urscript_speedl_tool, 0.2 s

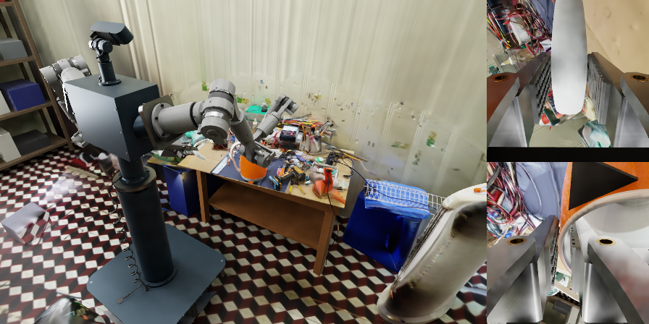R 68 702 1320, -30 85 43, -32 33 -89, 8. L -285 809 1377, 72 44 55, -54 84 4, 27. Camera 910, 0 54 84, 100 0 0

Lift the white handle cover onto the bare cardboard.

speedl(in_tool([0.000, 0.000, 0.000, 0.00, 0.00, 0.00]), a=5) # right
rq_move(255) # right
speedl(in_tool([-0.005, 0.003, 0.002, 0.00, 0.00, 0.00]), a=5) # left
rq_move(201) # left
